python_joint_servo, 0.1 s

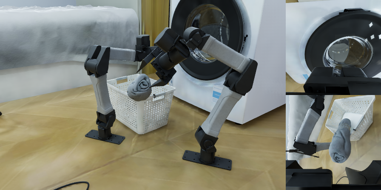R joints 118 66 95 -79 41 106, -50 11 352, 35 74 -58, 12 -65 -75, 74. L joints -19 81 69 14 22 -88, 389 5 380, 75 -66 3, -6 -2 100, 0. Camera -857 -304 629, 86 35 -37, 37 -93 -1
right.servo_j([2.066, 1.150, 1.656, -1.380, 0.719, 1.843])
right.gripper.move(0.074)
left.servo_j([-0.325, 1.422, 1.210, 0.244, 0.392, -1.529])
left.gripper.move(0.000)

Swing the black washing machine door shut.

right.servo_j([2.115, 1.138, 1.632, -1.484, 0.728, 1.888])
